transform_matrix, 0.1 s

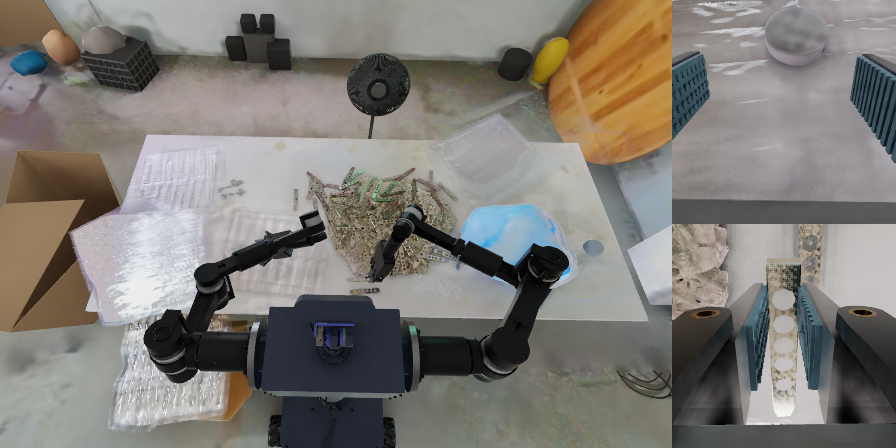R 336 -142 83, -10 17 -98, -99 -6 9, 15. L 446 326 70, 13 77 -63, 99 -15 2, 70. Camera -132 5 1381, 47 0 -88, 2 -100 1
right matrix: 0.044 -0.994 -0.097 0.336 -0.983 -0.060 0.172 -0.142 -0.177 0.088 -0.980 0.083; gripper: 0.015
left matrix: 0.080 0.989 0.125 0.446 0.621 -0.148 0.770 0.326 0.780 0.017 -0.626 0.070; gripper: 0.070

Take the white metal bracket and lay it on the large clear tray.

right matrix: 0.084 -0.991 -0.104 0.345 -0.981 -0.101 0.167 -0.117 -0.176 0.088 -0.980 0.086; gripper: 0.011
left matrix: 0.062 0.994 0.094 0.425 0.764 -0.108 0.636 0.270 0.642 0.032 -0.766 0.082; gripper: 0.066
